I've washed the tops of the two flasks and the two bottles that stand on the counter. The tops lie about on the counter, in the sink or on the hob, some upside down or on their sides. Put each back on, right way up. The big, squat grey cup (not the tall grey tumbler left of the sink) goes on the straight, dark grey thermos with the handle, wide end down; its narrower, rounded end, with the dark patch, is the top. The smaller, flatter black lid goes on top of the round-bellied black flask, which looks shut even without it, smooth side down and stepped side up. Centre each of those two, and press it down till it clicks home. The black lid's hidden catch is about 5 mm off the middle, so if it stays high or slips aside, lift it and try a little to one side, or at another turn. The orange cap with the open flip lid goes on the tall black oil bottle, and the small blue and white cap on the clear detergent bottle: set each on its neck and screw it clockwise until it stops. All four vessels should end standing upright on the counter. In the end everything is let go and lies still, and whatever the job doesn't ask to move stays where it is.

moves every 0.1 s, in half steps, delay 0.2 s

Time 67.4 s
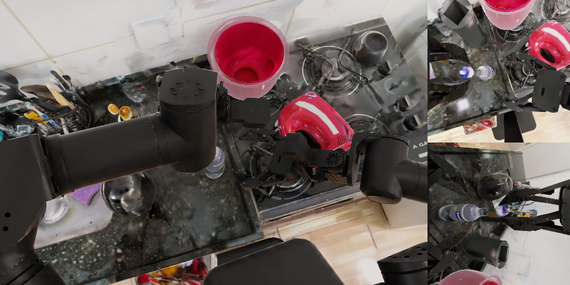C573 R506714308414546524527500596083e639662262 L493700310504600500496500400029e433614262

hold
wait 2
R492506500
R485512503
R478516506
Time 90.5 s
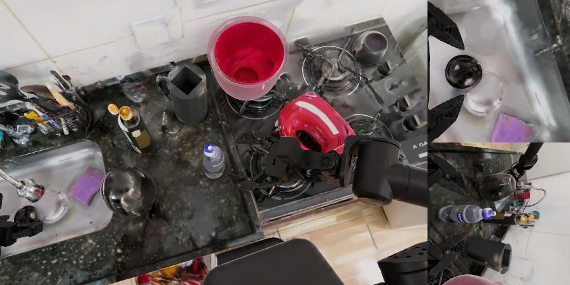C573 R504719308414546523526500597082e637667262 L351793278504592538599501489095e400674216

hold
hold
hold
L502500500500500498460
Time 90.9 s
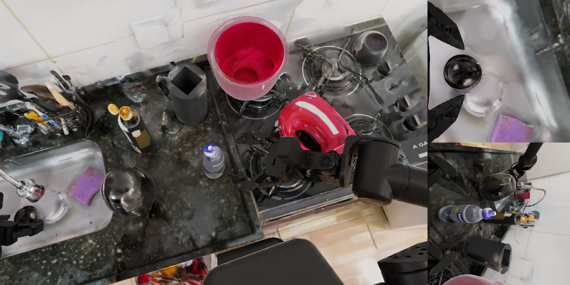C573 R504719308414546523526500597082e637667262 L351793278504592538599501489095e401675217

L502500500500500498460
L500500500500500500460
L500500500500500500460
L500500498498500500460
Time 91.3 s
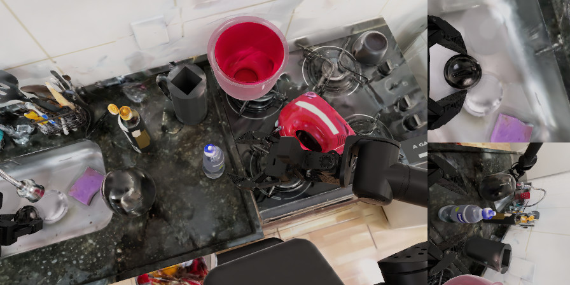C573 R504719308414546523526500597082e637667262 L351793278504592538599500489079e401675217

L500500498498500500460
L502484498
L502468498
L506434489
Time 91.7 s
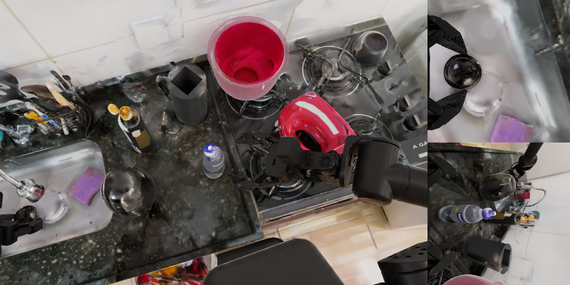C573 R504719308414546523526500597082e637667262 L351793278504592538599500489079e400674216

L515412483500500498490
L531396473501498494490
L542394471501498494490
L550394471501498494490
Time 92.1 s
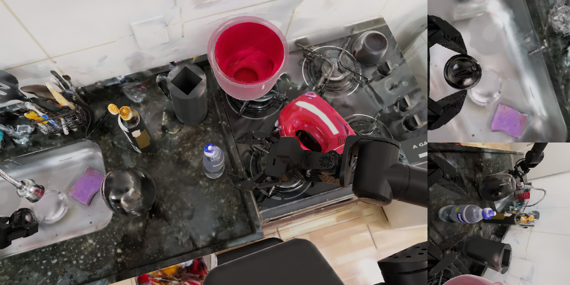C573 R504719308414546523526500597082e637667262 L354780274505593537599499490079e394661205

L555396476501496494490
L563400477501496496490
L567402480502496498490
L576406484
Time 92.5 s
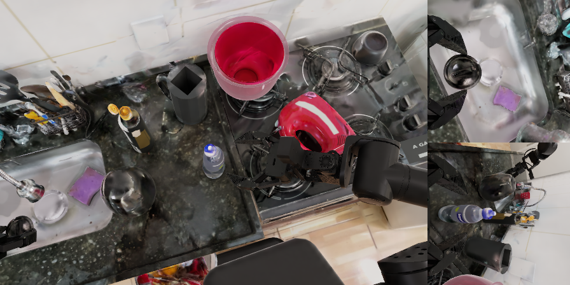C573 R504719308414546523526500597082e637667262 L364761266508593535600495493079e391647187

L580412487504498499490
L587418494504498501490e517452452
L588422496502496502490e517454463
L594432497499500504490
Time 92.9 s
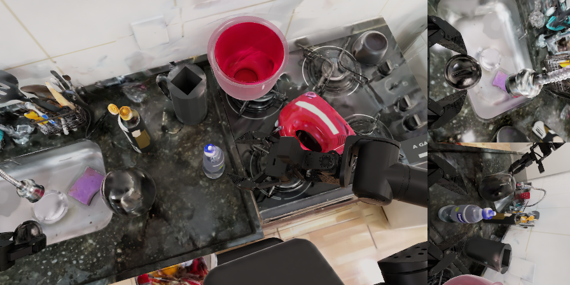C573 R504719308414546523526500597082e637667262 L379744263507593537600494496079e394638174

L595436502
L583444512504502503490
L568452515
L563458514503500505490
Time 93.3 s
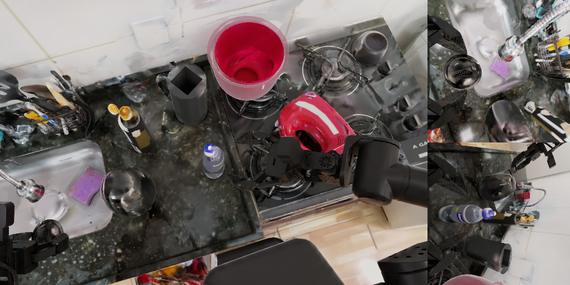C573 R504719308414546523526500597082e637667262 L398731262505593537600495497079e397632169

L539472511
L556464515
L579448521500502502490
L598436533502508502490e484502542
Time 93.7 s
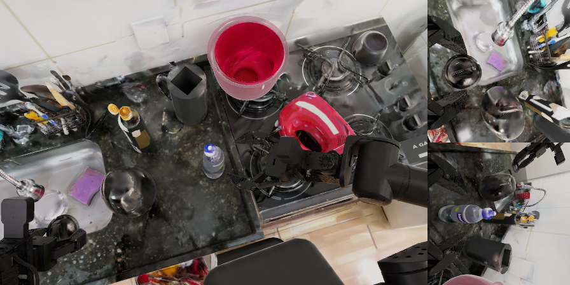C573 R504719308414546523526500597082e637667262 L409724264503592538600497498079e397632169

L595434534503508505490e480508551
L588440529501508504490
L588442529502508500490
L562454526502506500490
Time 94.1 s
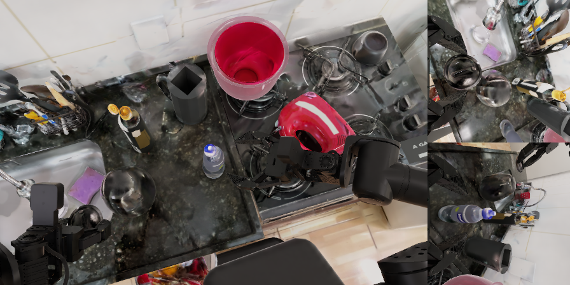C573 R504719308414546523526500597082e637667262 L427712269502593538600499496079e394633177

L543468518
L518482512
L507492507
L500496502
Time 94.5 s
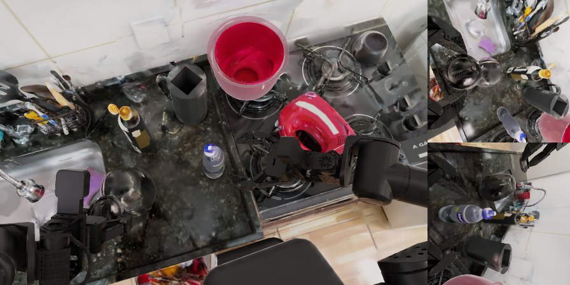C573 R504719308414546523526500597082e637667262 L439704273503593538600500493079e391639187

hold
hold
hold
hold
hold
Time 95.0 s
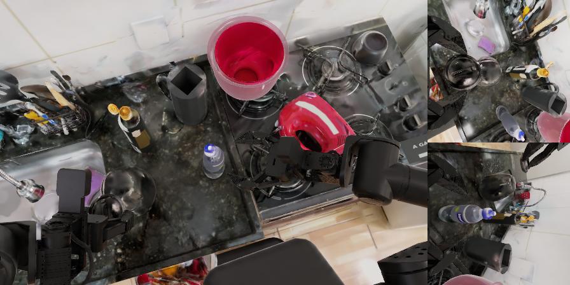C573 R504719308414546523526500597082e637667262 L439704273503592538600500493079e391639188

hold
L499502514
L500504531
L506506554
L508510567
L508508544
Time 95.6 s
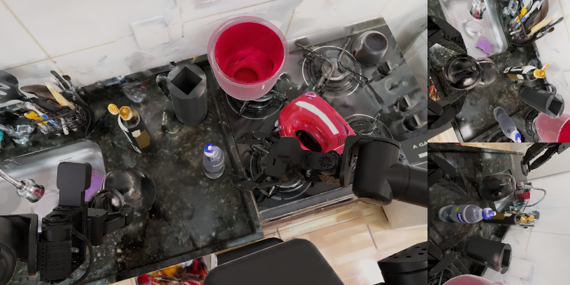C573 R504719308414546523526500597082e637667262 L439704279502592538600501493079e390643194

L506510536
L504512545
L504522533
L503528515
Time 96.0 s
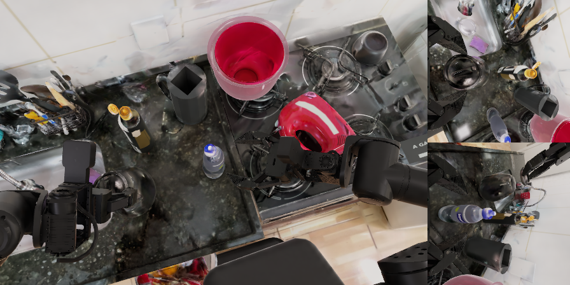C573 R504719308414546523526500597082e637667262 L440705287503592538600500493079e390648202

L502532500
L502532498
L501530496
L503528493
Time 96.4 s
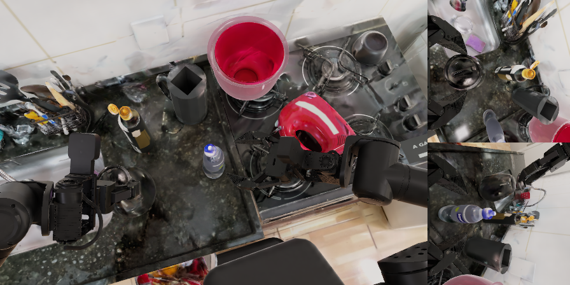C573 R504719308414546523526500597082e637667262 L440710291503592539600500493079e391651206

L505526487496502499490
L505528483492502500490
L505522485494502501490
L505524483492502499490
